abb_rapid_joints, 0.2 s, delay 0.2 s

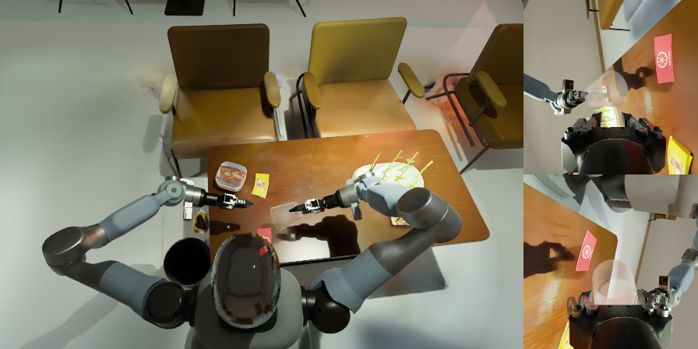R joints -97 -49 22 102 -53 27 70, 352 -165 157, -10 89 -44, -23 41 88, 76. L joints 154 23 -108 -110 35 -44 -13, 375 7 170, -3 -96 -28, 14 27 -95, 35. Camera -95 -15 1231, 50 -2 -87, -1 -100 2
T_ROB_R: MoveAbsJ [-96.7,-49.4,22.0,101.9,-52.9,27.4,70.2], vmax, fine, tool0;
T_ROB_R: g_MoveTo 76.0;
T_ROB_L: MoveAbsJ [154.2,22.9,-108.0,-109.9,34.7,-43.5,-13.3], vmax, fine, tool0;
T_ROB_L: g_MoveTo 34.5;

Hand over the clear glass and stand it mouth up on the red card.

T_ROB_R: MoveAbsJ [-100.9,-46.7,24.6,104.9,-47.2,26.5,70.3], vmax, fine, tool0;
T_ROB_R: g_MoveTo 60.4;
T_ROB_L: MoveAbsJ [153.2,20.4,-100.8,-111.0,40.3,-41.4,-28.7], vmax, fine, tool0;
T_ROB_L: g_MoveTo 33.8;
